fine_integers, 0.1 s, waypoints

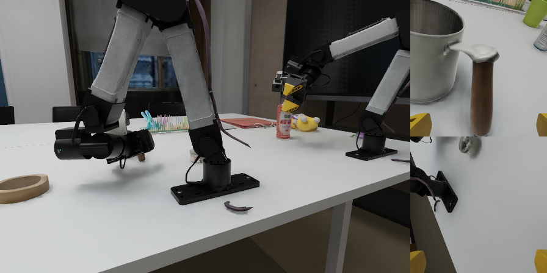R 188 -79 181, -9 82 -56, 48 -46 -75, 78. L 256 448 56, 85 -47 -25, -38 -87 32, 75. Camera -404 538 219, 88 -43 -21, -44 -90 0
18753,-7903,18136,-20957,-5887,-1918,7785,25646,44805,5627,21485,-1828,15208,7487

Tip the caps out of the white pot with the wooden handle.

18694,-7857,18143,-21004,-5843,-1968,7846,25604,44708,5595,21121,-1814,15563,7550
